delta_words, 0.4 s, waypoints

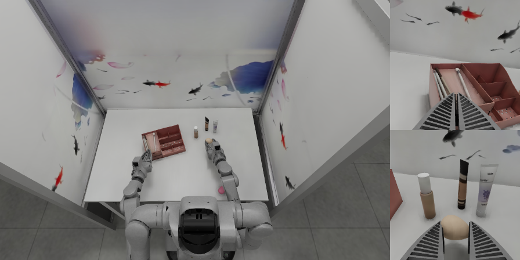R 66 1296 744, -22 46 86, 97 0 25, 43. L -323 1241 646, 8 37 92, 99 -14 -3, 2. Camera 1360, -2 84 54, 100 3 0

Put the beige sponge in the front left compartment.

R left 41 up 22 near 8 tipaway 2 ccw 3 tipleft 3 close 11 L open 1
